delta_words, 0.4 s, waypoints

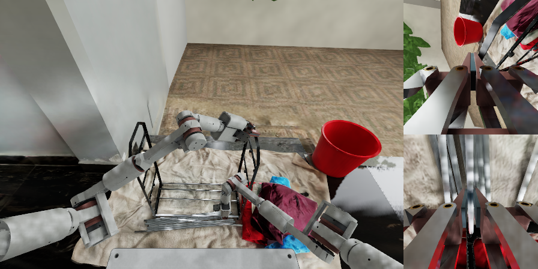R 113 1009 408, 5 100 6, 2 -6 100, 8. L 192 486 490, 74 55 39, -48 84 -26, 0. Base. Camera 1045, 0 71 71, 100 0 0

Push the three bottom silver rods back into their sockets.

R near 2 tipaway 0 close 5 L left 1 down 4 near 1 tipnear 1 tipleft 2
